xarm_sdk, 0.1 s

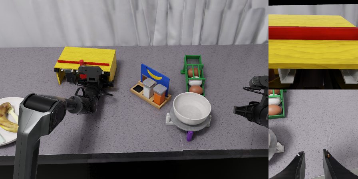R 232 -351 185, 73 -14 -67, -18 -98 0, 24. L 571 141 42, 99 -11 -11, -11 -99 -1, 32. Camera -251 0 726, 72 0 -69, 0 -100 0
right.set_servo_cartesian([231.5, -350.5, 185.5, 179.7, -48.3, -10.3])
right.set_gripper_position(200)
left.set_servo_cartesian([570.8, 141.5, 42.1, -174.7, -83.9, -11.9])
left.set_gripper_position(275)

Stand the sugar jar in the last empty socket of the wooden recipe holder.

right.set_gripper_position(203)
left.set_servo_cartesian([556.2, 140.5, 40.0, -176.9, -84.3, -9.5])
left.set_gripper_position(0)
